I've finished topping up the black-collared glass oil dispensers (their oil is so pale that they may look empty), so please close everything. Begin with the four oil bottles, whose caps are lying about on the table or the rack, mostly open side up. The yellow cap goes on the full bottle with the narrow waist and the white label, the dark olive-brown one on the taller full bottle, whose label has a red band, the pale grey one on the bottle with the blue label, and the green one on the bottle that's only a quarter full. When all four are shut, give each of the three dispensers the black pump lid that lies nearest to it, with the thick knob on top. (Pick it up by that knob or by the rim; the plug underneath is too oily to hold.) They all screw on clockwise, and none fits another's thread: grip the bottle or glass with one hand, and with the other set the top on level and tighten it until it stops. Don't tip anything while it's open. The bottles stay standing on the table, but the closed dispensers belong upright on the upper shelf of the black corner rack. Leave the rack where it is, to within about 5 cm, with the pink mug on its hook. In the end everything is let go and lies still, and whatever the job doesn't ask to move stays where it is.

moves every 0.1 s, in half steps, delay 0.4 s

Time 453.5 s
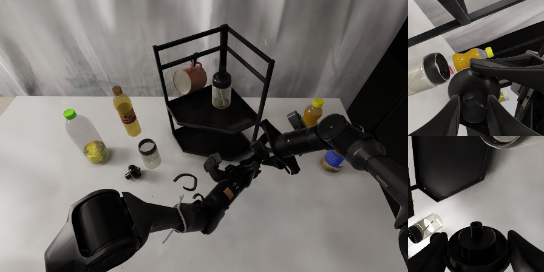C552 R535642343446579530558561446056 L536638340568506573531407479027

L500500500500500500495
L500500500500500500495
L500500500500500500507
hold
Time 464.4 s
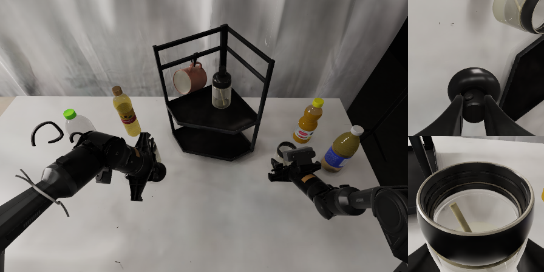C552 R562665354478549584597499526062 L464641328521592533507465593022

R484438451526494501490
R462434460526492499490
R439430489526490499490
R424430509526488499490
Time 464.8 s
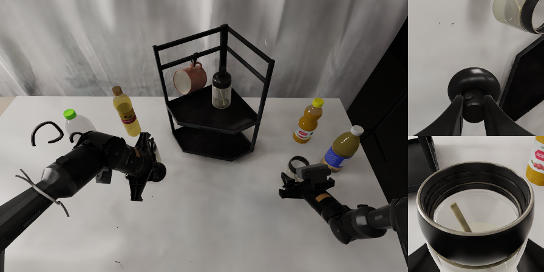C552 R567665340479549585597501523062 L464641328521592533507465593022

R419434520524488501490
R417440520522488501490
R415444520522488503490
R413446518522486503490
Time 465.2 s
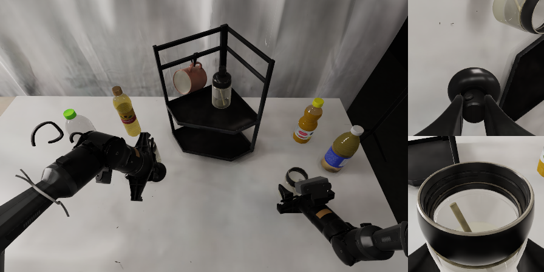C552 R560662331475547584596501528062 L464641328521592533507465593022

R411446516522488503490
R409446516522488503490
R409448516522490505490
R411450516520490505490
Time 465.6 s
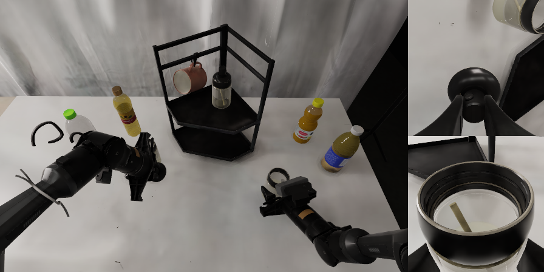C552 R546661329469547582594501535062 L464641328521592533507465593022

R409452514520490505490
R409452514518492505490
R406452512518492505490
R406450512518494507490
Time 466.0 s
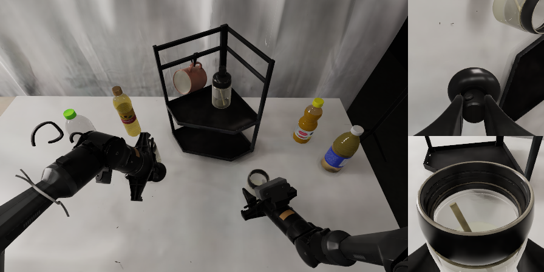C552 R531659328462546580591500542062 L464641328521592533507465593022

R408450510518494507490
R408450508518496507490
R408452506518496507490
R406454506518496507490
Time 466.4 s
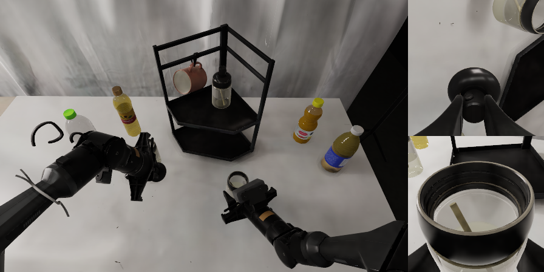C552 R517659326458546578588500548062 L464641328521592533507465593022

R406456506518498507490
R406458504516498507490
R408460504516498507490
R410462502516498507490
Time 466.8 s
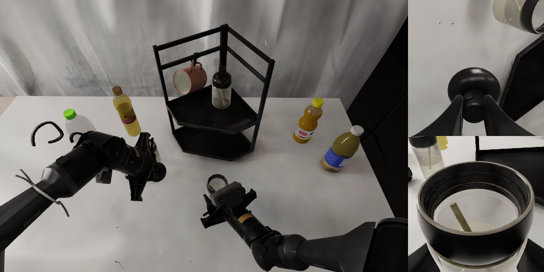C552 R502659324454546576586500551062 L464641328521592533507465593022

R426484505516498507490
R442506509516500507490
R465510516518502507490 L512504491494504502500
R479500523519502511490 L523504481488508507500
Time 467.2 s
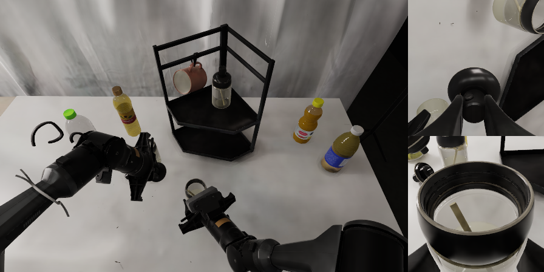C552 R488660321452546575584501554062 L464641328521592533507465593022

R481482525521502513490 L541508468480512511500
R481472525521502515490 L552516460473514517500
R485468523519502511490 L537516468479510513500
R491482514512500505490 L533516471481510513500
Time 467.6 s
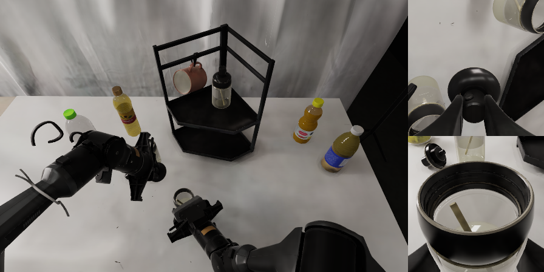C552 R481670318452549573583498556062 L465640328521592532507466594022

R492494508506498502490 L531516471483510513500
R494500506504498500490 L535516470481510515500
R494500506 L523514477484506511500
R494500508 L517512481488504511500
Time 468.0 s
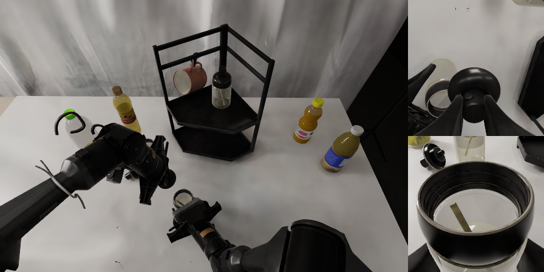C552 R480671319451545575583499555062 L471641323517596521516476596022

R494500508 L515512481490504510500
R496500508 L517512483490504508500
R496500508 L515512483490504508500
R496500508 L515512485490504508500
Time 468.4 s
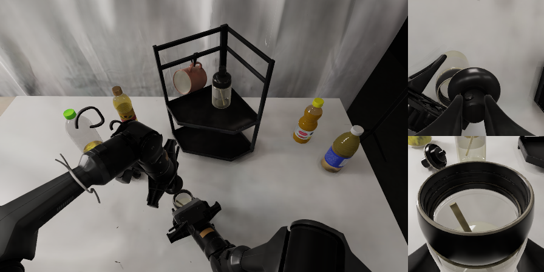C552 R480671319451545575583499556062 L476641319513598514522484596022

R498498506 L513512483490504508500
L513512483490504508500
L509512488492502506500
L506510492494502506500
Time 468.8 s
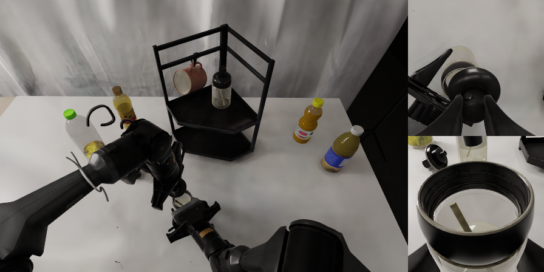C552 R479671319450544575583499556062 L479642317510599510524488596022

L502510494494500504500
L500510496
L500510496
L500510496
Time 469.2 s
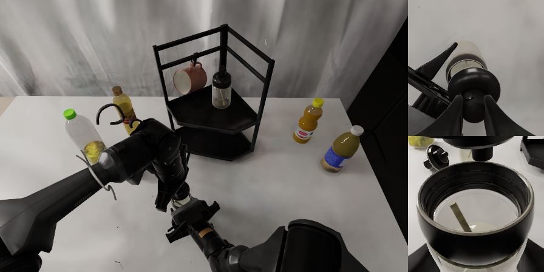C552 R479671320450544575583498556062 L481642315507599507526491596022

L500508496
L500504496
hold
hold
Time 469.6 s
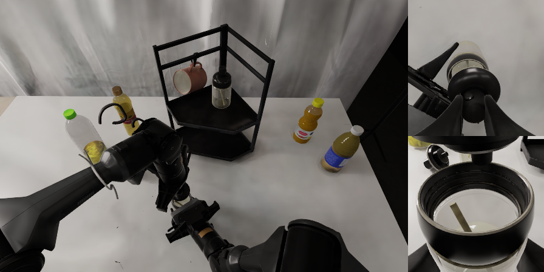C552 R479671320450544575583498556062 L481642315506600506526493596022

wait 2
L504508498496502502500
L506512496492502506500
L506518498492502506500
L504520500494500506500
L502520502
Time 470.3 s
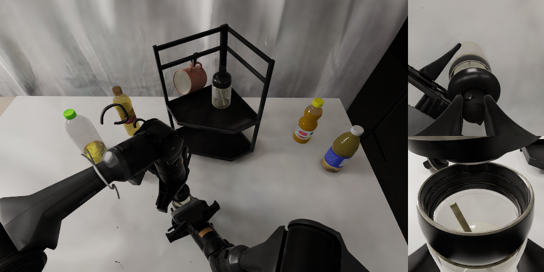C552 R479671320450544575583498556062 L481643315505600505526494596022

L500518502
L500518502
L500522502
L500518502
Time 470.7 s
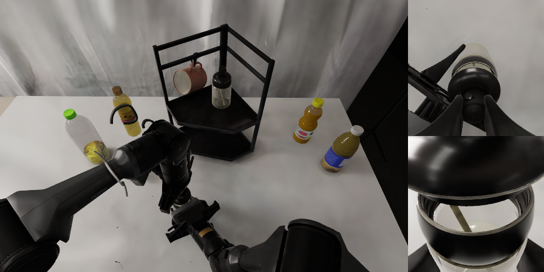C552 R479671320450544575583498556062 L481646314502600500527500596022

L502518502
L500520502
L500524500
L500524500
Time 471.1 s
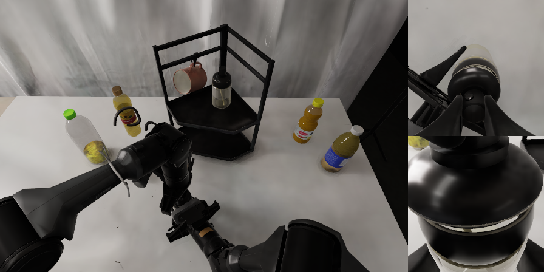C552 R479671320450544575583498556062 L481649314501600500527500596022

L500524498
L500522498
L500522498500546500500
L500522498500592502500
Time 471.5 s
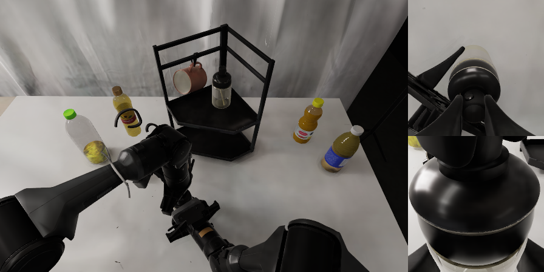C552 R479671320450544575583498556062 L481650314501600500527499596022

L500522498502628502500
L500522498502642504500
L500522498502646504500
L500522498502646504500
L500522498502646504500
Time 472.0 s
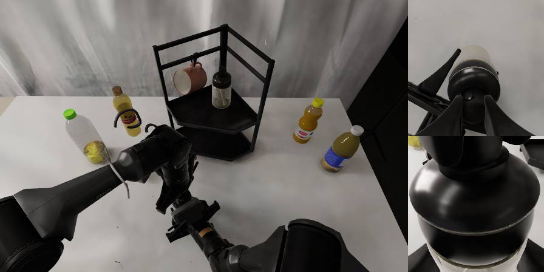C552 R479671320450544575583498556062 L481650314502600500551499586022

L500516498500644504500
L500516498500646504500
L500514498502646502500
L500514500502646502500
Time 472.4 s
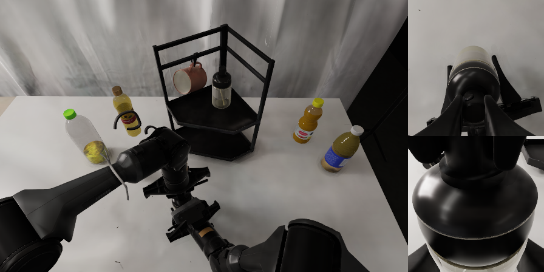C552 R479671320450544575583498556062 L480651314501600499597500524022

L500514500502644502500
L502514498500644502500
L502514498500644502500
L502514498500644502500
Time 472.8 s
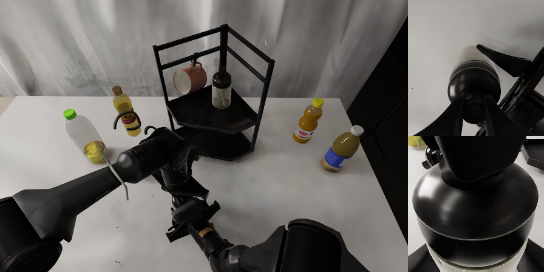C552 R479671320450544575583498556062 L480651315498600499585501447022

L502512498500644502500
L502512498500642502500
L502512496500644502500
L502512496500646502500
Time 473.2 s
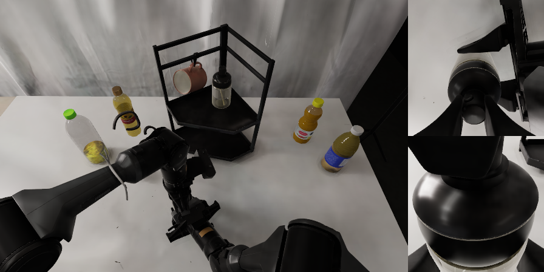C552 R479671320450544575583498556062 L480651315497600500521501402022

L502512496498646502500
L500510496498602502500
L500510498498556500500
L500510498498520500500
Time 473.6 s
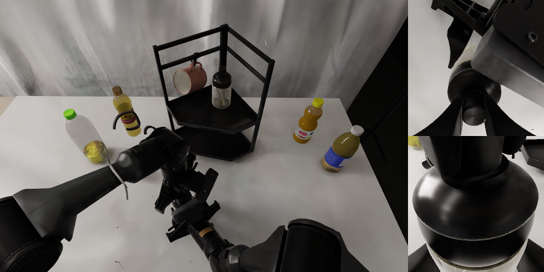C552 R479671320450544575583498556062 L481651316498600502446501416022

L500510498498510500500
L500510498498506500500
L500508498
L500508498
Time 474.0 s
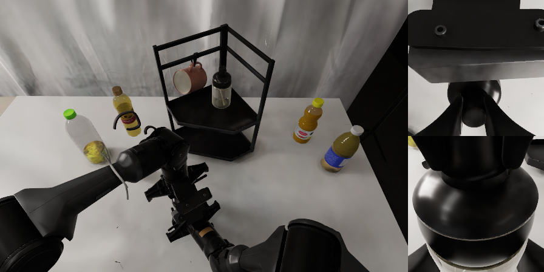C552 R479671320450544575583498556062 L481652316499600503412500452022

L500508498
L500508498
L500508498
L500506498
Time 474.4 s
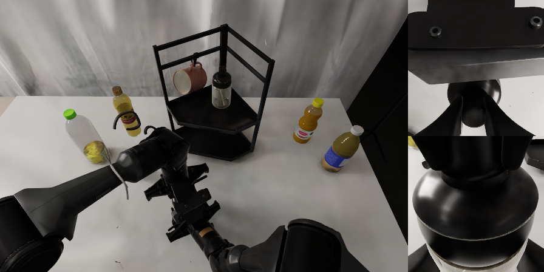C552 R479671320450544575583498556062 L481652316499600503411500455022

L500506498
L500506498
L500506498
L500506498
L500506498
L500506498
R500496500 L500504498
R500490500 L500500500500500500500
R500490500 L500502500502500500517
R500490498 L500502498500500500517
R500490500 L500500498500500500510
R500490500 L500490502
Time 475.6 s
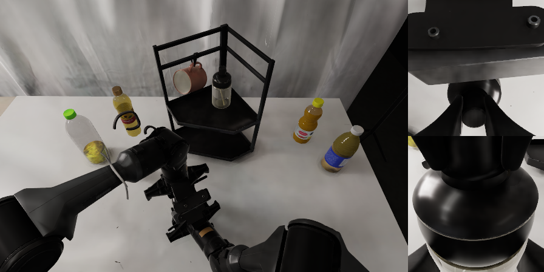C552 R479671320450544575583498556062 L481652316499600503410500456022

R500490502 L500490502
R500492502 L500490500
R500492502 L500474502506498496500
R500492502 L500456502512498491500
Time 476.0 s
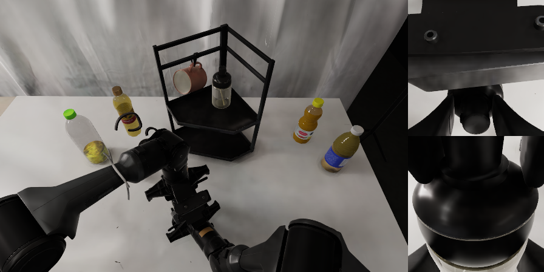C552 R479671320450544575583498556062 L481653316499600502410500457038

R500492502 L496430504515494485500
R500492502 L490412508519490481500
R500494502 L471432517509476482500
R498494502 L455454528499462482500
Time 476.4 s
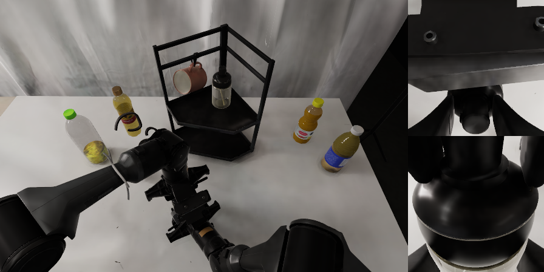C552 R479671320451545574583498556062 L481653316499600503410501457038

R498476504504502504490 L445480534491454484500
R496460508506502504490 L443494535489452486500
R498432510504500504490 L443500533489450488507
R496412510506498504490 L441506533487450489507
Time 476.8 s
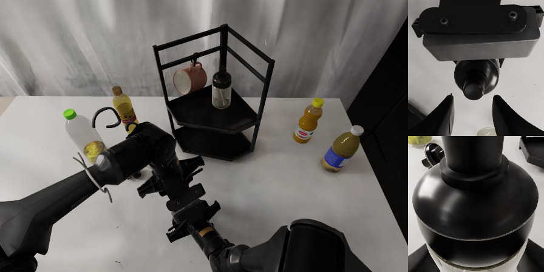C552 R479671320451545574583498556062 L479643317507599509413511451038

R503404522506492504490 L441508533487450489511
R512408536506488504490 L441510533487450487508
R522416549506482502490 L441512533487450487512
R528424551508478500490 L441514533489450486509
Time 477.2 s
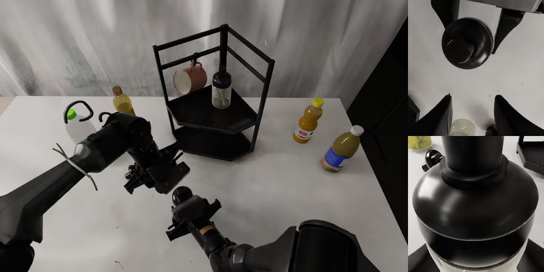C552 R480666320451545574583499556062 L470643323512599506430513430043

R528428549506478500490 L441514535491450486512
R526424547506480502490 L442514537491450484508
R524420545506482502490 L442512539493450484511
R520410547506486504490 L442512539495448484508
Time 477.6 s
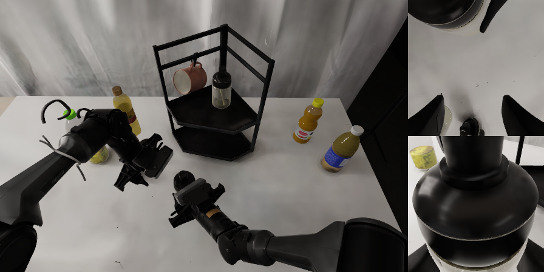C552 R483653325446544572579499561062 L460645328517598502452510413058

R522404547506492506490 L442516541495448484505
R524402547506496506490 L444520541495448484500
R526404547506502506490 L444524545495450484500
R528404547506506506490 L446524544495450484500
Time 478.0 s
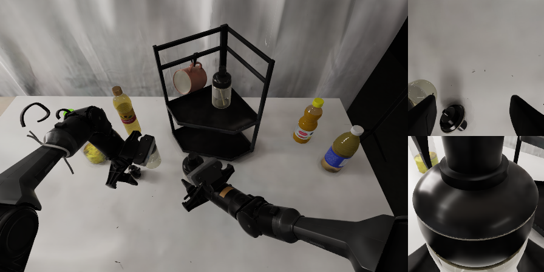C552 R488645332439546565573498569062 L450649333524597501478507403073

R528404547506510506490 L450530548497450484500
R528404549506516508490 L454532550499448484500
R530410555506522506490 L470548545501460488500
R535416561504530504490 L486562537502470492500
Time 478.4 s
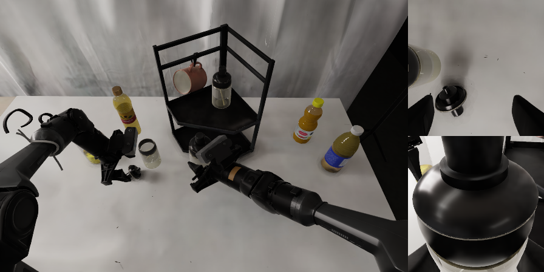C552 R493633339439545565572499569062 L441653339531595505506503400076

R539428568502538502490 L495546522502482496500
R541436576502542502490 L497520514502490498500
R542452582504546502490 L498498510
R540468586504546500490 L498492508
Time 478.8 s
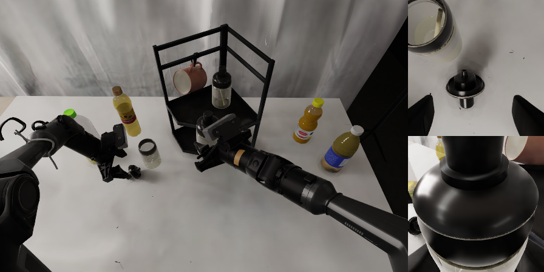C552 R499622347445544571578499562062 L435661345536593511530500405076

R542482586502548500490 L498492508
R542490586502550498490 L496492508
R544502580504550500490 L496494508
R543510576504550500490 L498494506
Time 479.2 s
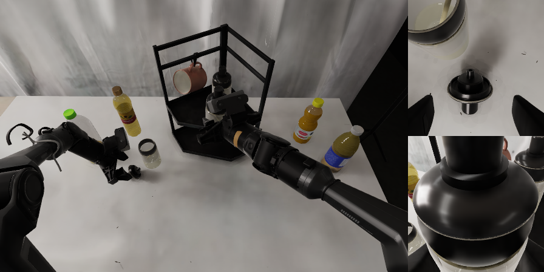C552 R506614358463545581591499542062 L435666346537592512535498406076

R537526560506542500490 L500494506
R530532545506532498490 L500494506
R519524531508522500490 L498494504
R511516520508514500490 L498496502
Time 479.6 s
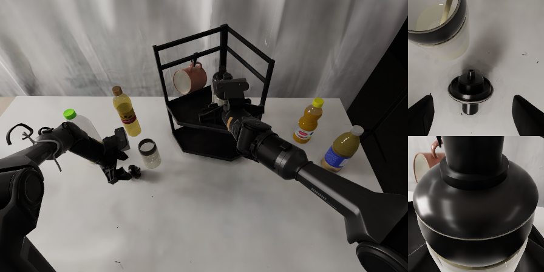C552 R514616371486546588599498516062 L435666347537592512535498406076

R505510514508508500490
R504502510508504498490
R506504506508504496490
R504506506506502496490
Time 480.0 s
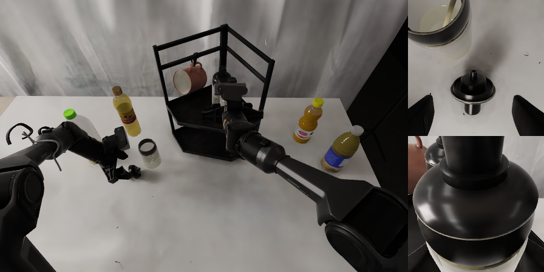C552 R518625377501547589600498500062 L435666347537592513535499406076

R502502506506502498490
R498500506
R494500504504498498490
R490504504502496498490
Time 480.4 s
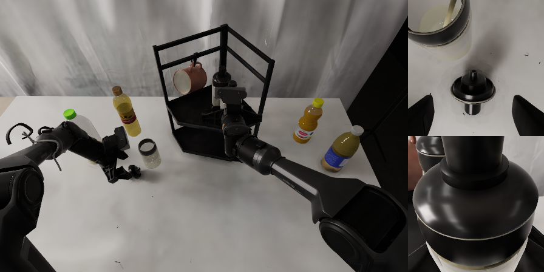C552 R518628378502545589600499499062 L435666347537592513535499406076

R488506503
R492506502
R492506502
R494504502
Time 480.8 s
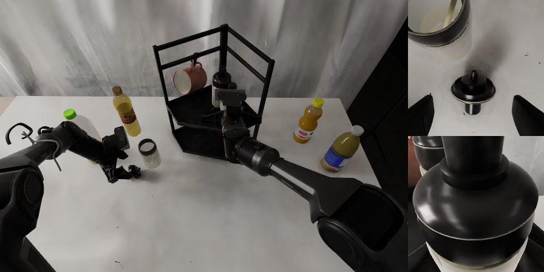C552 R518629378502545590600499498062 L435665347537592513535499406076

R494504502
R494506502
R494504502
R494504502
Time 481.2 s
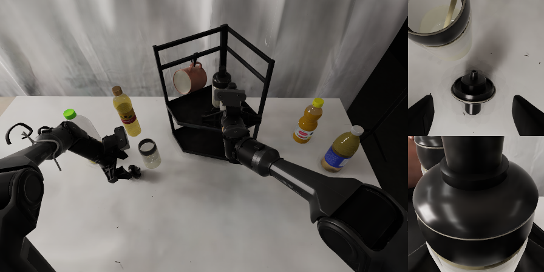C552 R518629378502544590600498499062 L435665347537592513535499406076

R496504502
R496504502
R498504502
hold
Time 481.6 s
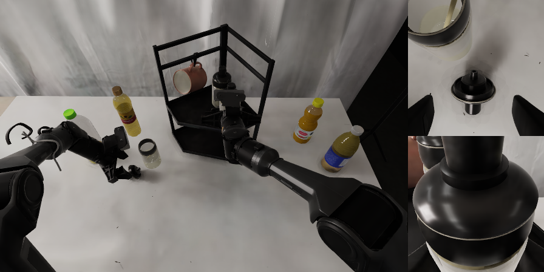C552 R518629379502544590600498499062 L435665347537592513535499406076

hold
hold
L504514502
L508528504500502500500
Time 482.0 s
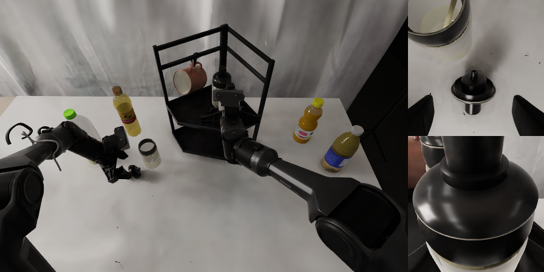C552 R517629379501543590600497500062 L435665347537592514535500406076

L510542504
L512552499498504500500
L512544495
L510538494
L508534496
L508536496
L508534494
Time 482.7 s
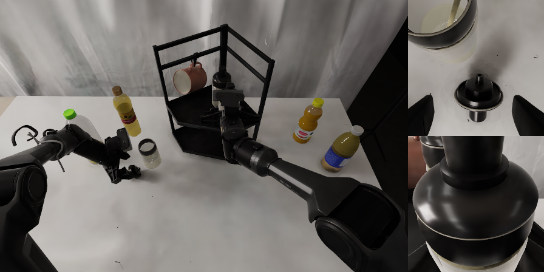C552 R517629379501543590600497500062 L435669349537592515535502406076

L508534494
L508532494
L508532494
L508528492
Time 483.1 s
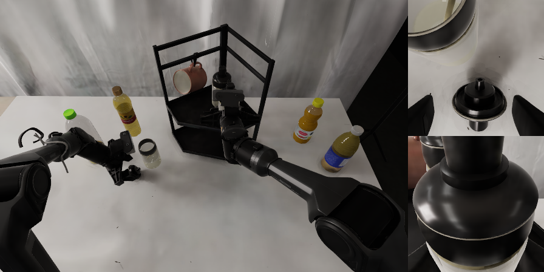C552 R517629379501543590600497500062 L436673349537592516535502406076

L506522490
L504518490
L504516490494502500494
L502516492494502500494
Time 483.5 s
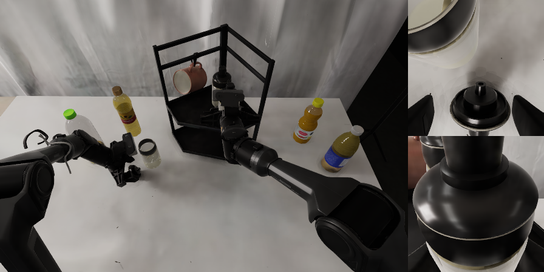C552 R517629379501543590600498500062 L437676350537592516535502406076

L504516492494502500489
L502512492496502500489
L500506494498502500489
L500504496498502500489
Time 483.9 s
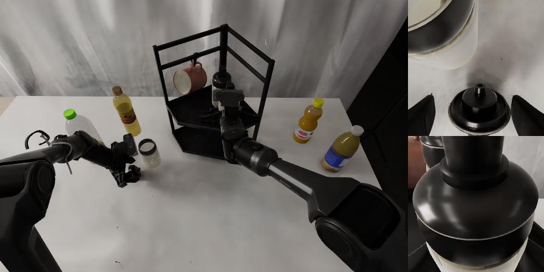C552 R517629379501543590600498500062 L437676350537592515535502406072

L500502496498500500489
L500502496498500500489
L500502498498500500494
L500502498500502500494
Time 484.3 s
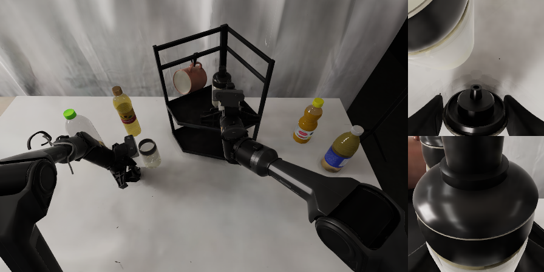C552 R517629379501543590600498500062 L438678349537592514534500406057

L500502498500502500494
L500502498500500500505
hold
hold
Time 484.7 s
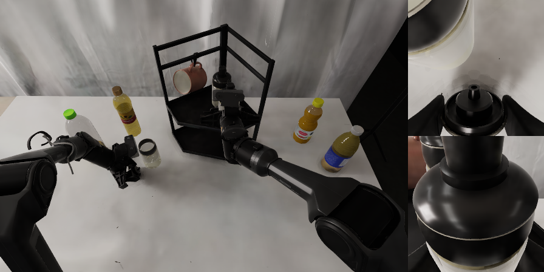C552 R517629379501543590600498500062 L438678349537592514534500406055

R500500498500498502530
R500500498500498502530
R500500498500500500524
R500492500502500498505
